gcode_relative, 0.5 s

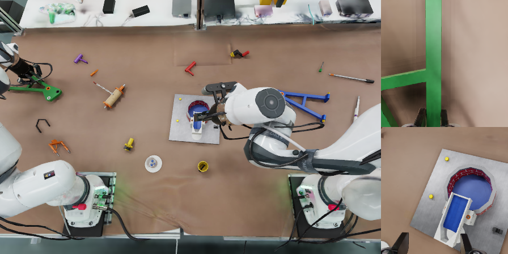R 271 -12 240, 28 38 -88, 29 -91 -30, 58. L 583 897 32, -1 -1 -100, 86 -52 -1, 16. Camera -10 28 930, 33 2 -94, 0 -100 -3

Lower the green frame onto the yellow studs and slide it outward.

T1 G91 G1 X0.0 Y0.0 Z0.0 A0.0 B0.0 C0.0 S58.9
T2 G91 G1 X-12.9 Y-70.2 Z49.4 A-7.4 B1.6 C1.0 S0.1
